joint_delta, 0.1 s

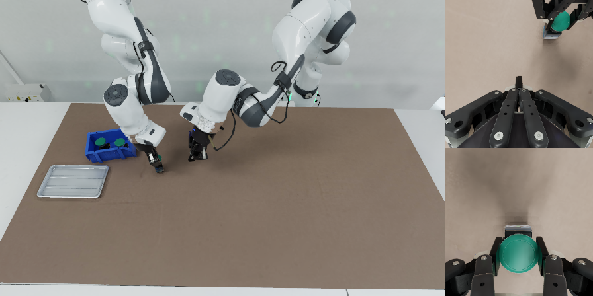R joints -9 3 23 -130 9 134 -102, 497 -262 77, -5 13 -99, 93 37 0, 40. L joints -27 28 -27 -95 6 142 21, 529 -121 136, 14 -35 -93, -93 -37 0, 0. Camera 1034 -24 881, -60 1 -80, 0 100 1

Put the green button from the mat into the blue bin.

R496461499532514427496460 L498507500509501497500501
